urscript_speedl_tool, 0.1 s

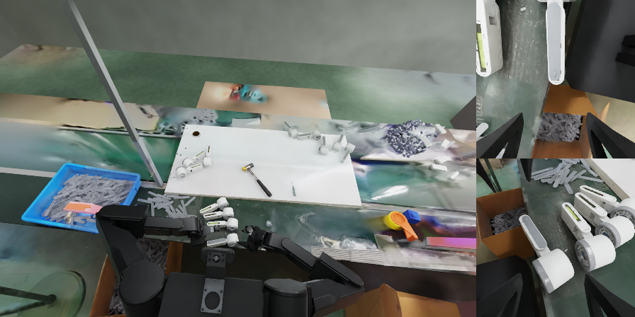R 34 1071 363, -79 54 31, 36 0 93, 59. L -156 1076 355, 14 99 2, 16 0 -99, 59. Camera 1167, 1 78 62, 100 -2 0

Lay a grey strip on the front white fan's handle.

halt
